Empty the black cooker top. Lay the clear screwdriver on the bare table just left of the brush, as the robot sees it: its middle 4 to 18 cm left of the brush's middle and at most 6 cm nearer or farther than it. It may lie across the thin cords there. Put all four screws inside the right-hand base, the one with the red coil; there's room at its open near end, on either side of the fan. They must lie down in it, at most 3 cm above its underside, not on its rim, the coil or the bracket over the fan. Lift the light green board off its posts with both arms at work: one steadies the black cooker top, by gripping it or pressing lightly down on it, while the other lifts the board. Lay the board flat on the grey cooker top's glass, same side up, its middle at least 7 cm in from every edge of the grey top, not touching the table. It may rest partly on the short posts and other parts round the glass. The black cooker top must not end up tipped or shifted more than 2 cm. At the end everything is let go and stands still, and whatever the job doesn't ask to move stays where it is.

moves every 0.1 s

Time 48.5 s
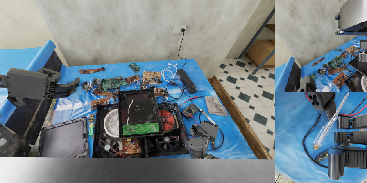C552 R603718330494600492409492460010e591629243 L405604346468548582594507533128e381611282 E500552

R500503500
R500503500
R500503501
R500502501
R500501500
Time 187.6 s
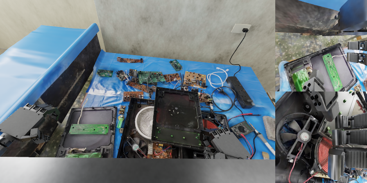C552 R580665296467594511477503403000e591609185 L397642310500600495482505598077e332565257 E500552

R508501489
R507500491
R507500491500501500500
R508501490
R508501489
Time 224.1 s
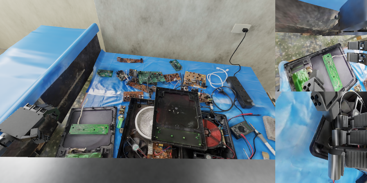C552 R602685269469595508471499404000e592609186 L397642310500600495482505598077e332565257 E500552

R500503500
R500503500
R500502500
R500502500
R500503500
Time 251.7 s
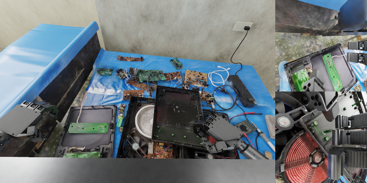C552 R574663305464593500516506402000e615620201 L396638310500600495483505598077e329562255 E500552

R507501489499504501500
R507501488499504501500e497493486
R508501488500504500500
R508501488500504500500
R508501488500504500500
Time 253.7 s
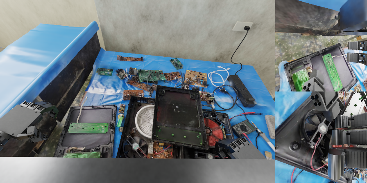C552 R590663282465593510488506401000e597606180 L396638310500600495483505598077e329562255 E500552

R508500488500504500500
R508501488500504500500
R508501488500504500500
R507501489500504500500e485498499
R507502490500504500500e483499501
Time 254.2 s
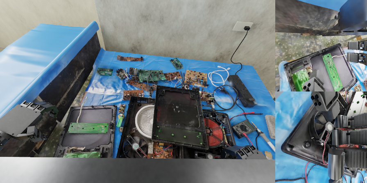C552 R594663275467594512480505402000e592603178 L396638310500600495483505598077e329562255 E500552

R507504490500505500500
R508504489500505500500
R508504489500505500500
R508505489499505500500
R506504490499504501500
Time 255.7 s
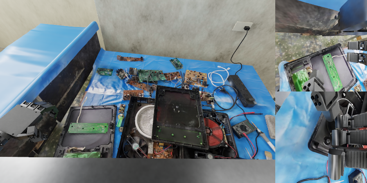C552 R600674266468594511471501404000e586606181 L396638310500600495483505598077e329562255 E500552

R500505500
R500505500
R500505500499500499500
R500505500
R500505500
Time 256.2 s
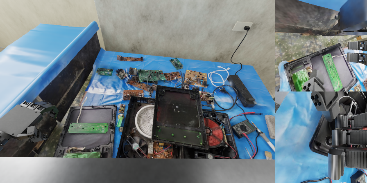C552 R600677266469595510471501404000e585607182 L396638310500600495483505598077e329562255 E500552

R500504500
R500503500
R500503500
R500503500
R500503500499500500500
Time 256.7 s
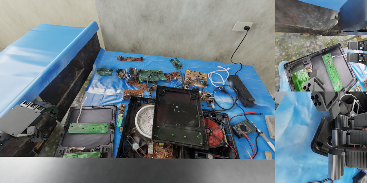C552 R600678266469595510470500405000e586607183 L396638310500600495483505598077e329562255 E500552

R500503500
R500503500
R500503500
R500503500
R500503500
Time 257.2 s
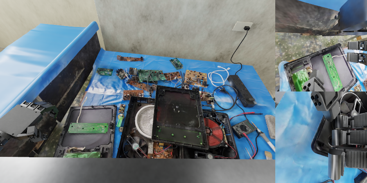C552 R601680266469595509470500405000e586608183 L396638310500600495483505598077e329562255 E500552

R499503500
R499503500
R500503500
hold
hold
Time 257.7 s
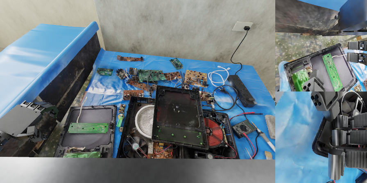C552 R600681266469595509470500405000e586608184 L396638310500600495483505598077e329562255 E500552

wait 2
R500501500
R500502500
R500503500
R500503500
R500503500
R500503500
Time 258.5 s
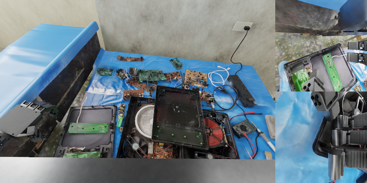C552 R600681266469595509470500404000e587609184 L396638310500600495483505598077e329562255 E500552

R500500500
R500500500
hold
hold
R500500500500500500507
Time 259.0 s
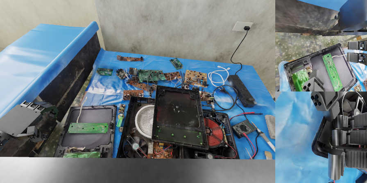C552 R600681267469595509471500404000e587609184 L396638310500600495483505598077e329562255 E500552

R500498500
R500498500
R500498500
hold
hold
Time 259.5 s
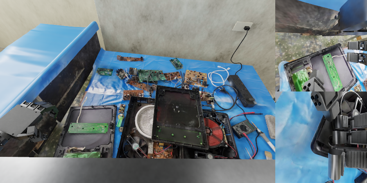C552 R601680267469595509471500404000e587608184 L396638310500600495483505598077e329562255 E500552

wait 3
R500497500500500500514
R500493500500500500509
R500487501
R499483503
R499482504
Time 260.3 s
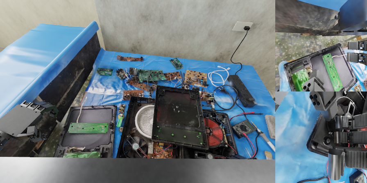C552 R600674268469595509471500404007e585606182 L396638310500600495483505598077e329562255 E500552

R499481504
R499489502
R500498501
hold
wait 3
R494491508500500500493
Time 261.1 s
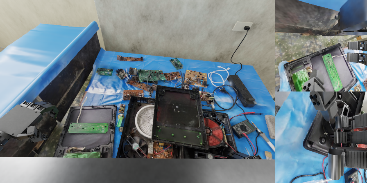C552 R600670269470595509471500404004e583604180 L396638310500600495483505598077e329562255 E500552

R489481517500500500493
R490484516
R493493512
R494496511
R493495511e490504507
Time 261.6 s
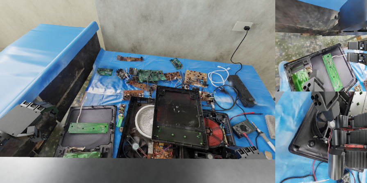C552 R595664276469595509471499404000e579603181 L396638310500600495483505598077e329562255 E500552

R493495511e489505508
R495496509
R495499509
R493500511501500500500
R493500512
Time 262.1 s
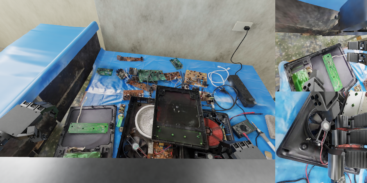C552 R592663281469595509471500404000e576605184 L396638310500600495483505598077e329562255 E500552

R493500512
R492500512
R492500512501500501500
R493500512
R496500508
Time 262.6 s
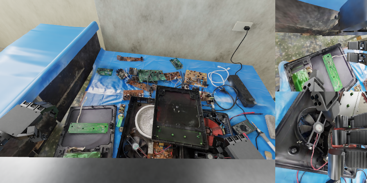C552 R588662288469594510471501404000e574607186 L396638310500600495483505598077e329562255 E500552

R496501508
R493501511
R492500512
R493500512501500500500e503504502
R493500512e505505501
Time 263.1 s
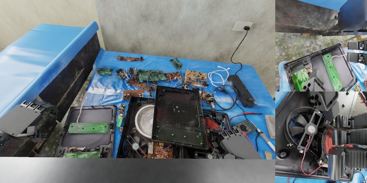C552 R585662293468594511471502404000e573609189 L396638310500600495483505598077e329562255 E500552

R493501512
R493501512
R495500508
R495500508501499500500
R494500510e505505502
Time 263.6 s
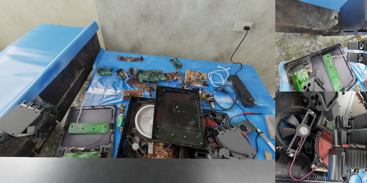C552 R582662299468594512471503404000e573611191 L396638310500600495483505598077e329562255 E500552

R493500512
R493501512
R493500512
R492500512501500500500
R492500512
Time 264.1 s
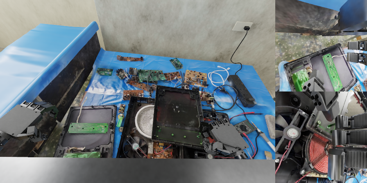C552 R578662305468594513472503404000e573613193 L396638310500600495483505598077e329562255 E500552

R496500508e507504500
R496500508e509504499
R493500510
R492501512501500501500
R493501513
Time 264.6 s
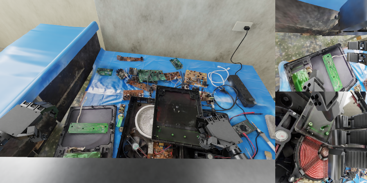C552 R575662310468594513472504404000e575615195 L396638310500600495483505598077e329562255 E500552

R493500513
R493500512
R493500512e506506504
R495500508e508504501
R495501507501500500500
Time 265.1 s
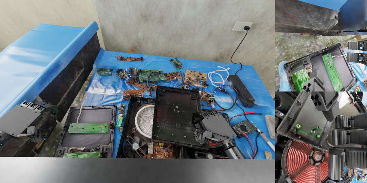C552 R571662316467593514472504404000e575617198 L396638310500600495483505598077e329562255 E500552

R493501510501501500500
R492500512501502500500
R493500513
R493500513500502501500e501504505
R493500512500503500500e502504504
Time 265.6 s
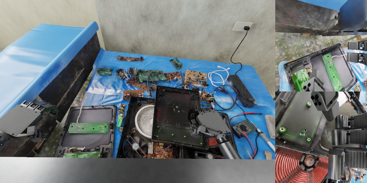C552 R568662322468593516468505405000e573619202 L396638310500600495483505598077e329562255 E500552

R492500511
R495500507
R496500508501502500500
R494501511501503500500
R492500512500504501500e497503506
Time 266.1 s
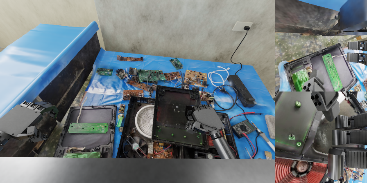C552 R565662327469593518465506407000e571619205 L396638310500600495483505598077e329562255 E500552

R492500512500504501500e500503505
R492500512501503501500
R492500513501503500500
R492500512500504500500
R495500507e501502503
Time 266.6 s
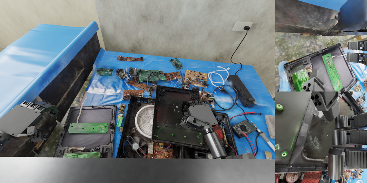C552 R561662334470593521459507409000e566619209 L396638310500600495483505598077e329562255 E500552

R495500508500502501500e503503504
R493500510500503501500
R493500512501504501500
R492500513501504500500
R492499513500503501500e494500510
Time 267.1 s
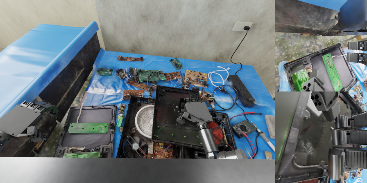C552 R557662339471593523453507412000e560618214 L396638310500600495483505598077e329562255 E500552

R492499512500503501500e497501509
R492500512500504501500
R494499508
R494499508501502501500e496499507
R493501510501503500500e494498510
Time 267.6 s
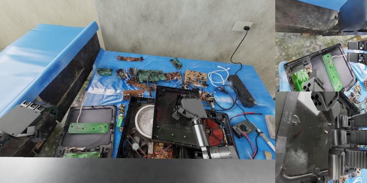C552 R554662344473593525449508414000e557616219 L396638310500600495483505598077e329562255 E500552

R491501512501504501500
R492500513500504501500
R492500512500504501500e496499511
R493500511501504501500
R493500509501503502500
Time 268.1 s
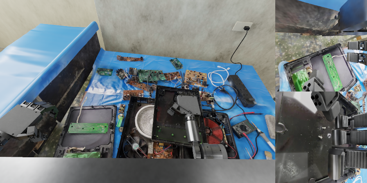C552 R551663350475593527443508418000e553615226 L396638310500600495483505598077e329562255 E500552

R495500509
R496500505500501501500
R498502503
R498506503
R498506504e507506505
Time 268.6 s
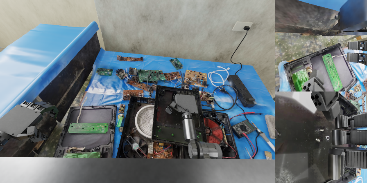C552 R549664353475593528442508419000e553615229 L396638310500600495483505598077e329562255 E500552

R498505504500501500500e509507503
R498505503
R498504502
R499503502
R500503501
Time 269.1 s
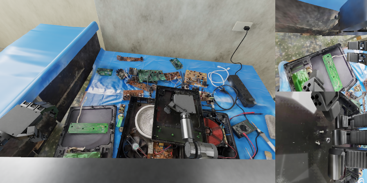C552 R548666354474593528441508420000e555616231 L396638310500600495483505598077e329562255 E500552

R500503501
R500504500e507505501
R500504500e507505500
R500503500
R500503500
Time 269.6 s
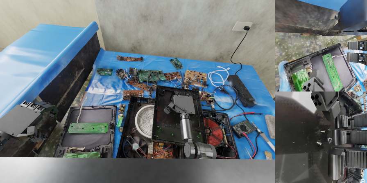C552 R548668354474593528441508420000e556617231 L396638310500600495483505598077e329562255 E500552

R500503500
R500503500
R500503500
R500502500
R500502500
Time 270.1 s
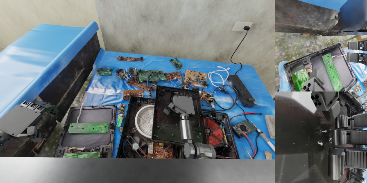C552 R548669354474593528441508420000e557618232 L396638310500600495483505598077e329562255 E500552

R501503500
R500503500
R500502500
R500502501
hold
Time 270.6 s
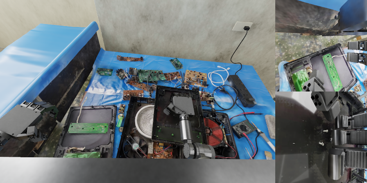C552 R548670354474593528441508420000e557618232 L396638310500600495483505598077e329562255 E500552

hold
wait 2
R500501498
R500501496
R500501496
R500502496
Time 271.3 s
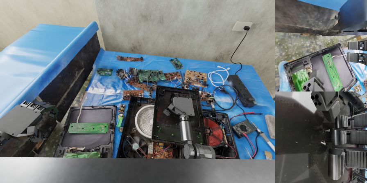C552 R548671353474593528441508420000e557618232 L396638310500600495483505598077e329562255 E500552

R500501498
R500501498
R500501498
R500502497
R500501498
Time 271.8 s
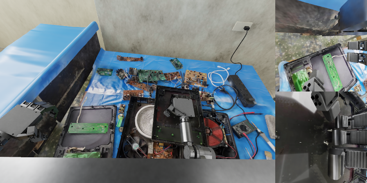C552 R548671352474593528441508420000e557618231 L396638310500600495483505598077e329562255 E500552

R500501498
R500501498
R500501498
R500501498
R500502498
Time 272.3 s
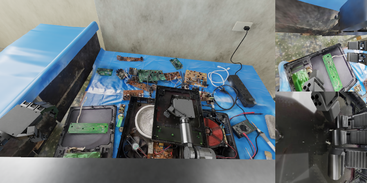C552 R548671351475593528441508420000e557618230 L396638310500600495483505598077e329562255 E500552

R500503499
hold
R500502500
R500502500
hold
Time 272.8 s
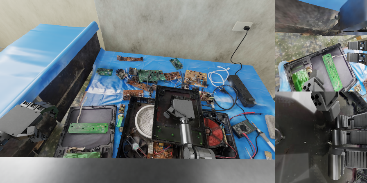C552 R548672350474593528441508420000e557618230 L396638310500600495483505598077e329562255 E500552

hold
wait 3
R500502500
R499503500
R499502500
R500502500
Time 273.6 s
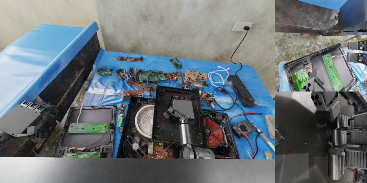C552 R547673350474592528441508420000e557618230 L396638310500600495483505598077e329562255 E500552

hold
hold
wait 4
R500501500
R500502500
R500502500
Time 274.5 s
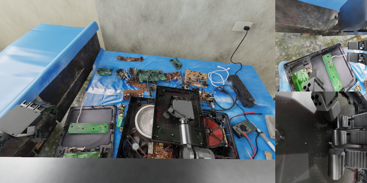C552 R548673350474592528441508420000e557618231 L396638310500600495483505598077e329562255 E500552

R500503500
R500503500
R500502500
R500502500
R500503500
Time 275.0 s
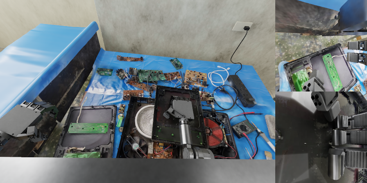C552 R548674351474592529441509420000e558618231 L396638310500600495483505598078e329562255 E500552

R500503500
R500503500
R500502500
hold
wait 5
R500500499
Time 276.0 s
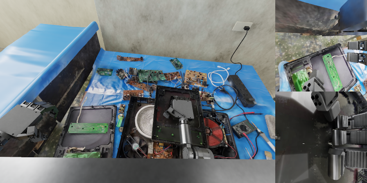C552 R548674351474592529441509420000e558618232 L396638310500600495483505598078e329562255 E500552

R499499499
R500499500
R500498500
R500497500
R500497500
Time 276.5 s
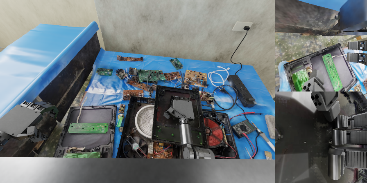C552 R548674351475593528441508420000e558618231 L396638310500600495483505598078e329562255 E500552

R500497500
R500498500
hold
hold
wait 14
R500499500
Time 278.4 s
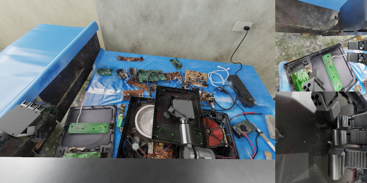C552 R548673351475593528441508420000e557618230 L396638310500600495483505598078e329562255 E500552

R500497500
R500496500
R500496500
R499498500
hold
